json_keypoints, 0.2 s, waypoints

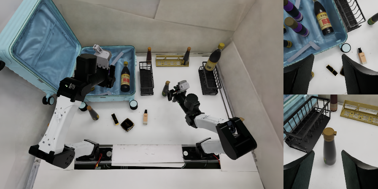R 353 -152 144, 91 41 -8, 41 -91 -1, 53. L 299 188 345, 76 -31 -57, -37 -93 0, 54. Camera -151 26 953, 50 0 -87, -1 -100 -1
{"right": {"points": [243.5, -200.8, 153.9, 337.8, -118.5, 144.4, 367.7, -185.6, 143.4]}, "left": {"points": [207.2, 224.7, 413.9, 284.7, 153.3, 345.5, 312.4, 222.2, 345.2]}}

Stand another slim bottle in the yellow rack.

{"right": {"points": [252.1, -197.8, 154.5, 346.6, -115.6, 145.1, 376.4, -183.0, 144.8]}, "left": {"points": [207.2, 224.6, 413.9, 284.6, 153.2, 345.4, 312.3, 222.1, 345.2]}}
